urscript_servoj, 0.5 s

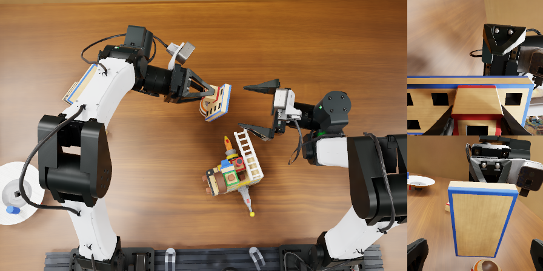R joints 2 108 35 76 -76 -10, 336 -70 175, 19 98 1, 96 -19 19, 84. L joints -9 119 90 -53 73 0, 370 19 180, -13 -95 -28, -19 -26 95, 31. Camera 33 30 903, 31 0 -95, -2 -100 0
servoj([0.0300, 1.8894, 0.6144, 1.3204, -1.3298, -0.1700]) # right
rq_move(30) # right
servoj([-0.1567, 2.0727, 1.5640, -0.9229, 1.2655, 0.0066]) # left
rq_move(172) # left

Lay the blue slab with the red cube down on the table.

servoj([0.0595, 1.9160, 0.6268, 1.3186, -1.3093, -0.1662]) # right
rq_move(28) # right
servoj([-0.1604, 2.0467, 1.5573, -0.9288, 1.2990, 0.0074]) # left
rq_move(201) # left
